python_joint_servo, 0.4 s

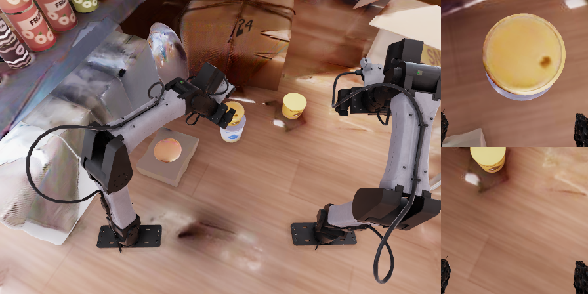R joints -14 77 100 -85 -6 -13, 273 -358 319, 47 0 -88, 0 -100 0, 94. L joints -39 103 92 -47 -1 -1, 358 21 195, 42 -32 -85, -61 -79 -1, 94. Camera -199 17 900, 52 0 -86, -1 -100 -1
right.servo_j([-0.251, 1.350, 1.746, -1.488, -0.106, -0.225])
right.gripper.move(0.094)
left.servo_j([-0.689, 1.792, 1.614, -0.826, -0.022, -0.026])
left.gripper.move(0.094)

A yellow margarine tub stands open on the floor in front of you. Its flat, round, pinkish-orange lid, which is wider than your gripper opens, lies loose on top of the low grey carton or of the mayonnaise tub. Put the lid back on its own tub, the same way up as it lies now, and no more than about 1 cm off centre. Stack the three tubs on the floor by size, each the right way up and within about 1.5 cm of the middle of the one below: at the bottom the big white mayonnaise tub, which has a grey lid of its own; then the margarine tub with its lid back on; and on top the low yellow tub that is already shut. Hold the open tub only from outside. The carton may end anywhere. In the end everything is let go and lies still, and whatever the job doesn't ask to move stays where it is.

left.servo_j([-0.695, 1.830, 1.649, -0.799, -0.005, -0.011])
